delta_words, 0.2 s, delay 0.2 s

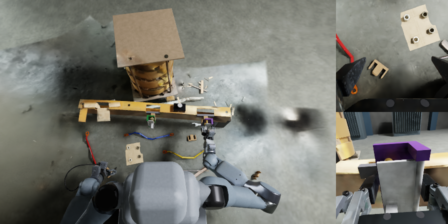R 298 1204 401, 5 14 99, 100 1 -5, 54. L -402 1312 89, 6 90 43, 99 0 -13, 101. Camera 1546, 1 93 36, 100 -1 0

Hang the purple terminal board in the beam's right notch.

R right 2 down 3 away 3 tipaway 0 close 14 L right 0
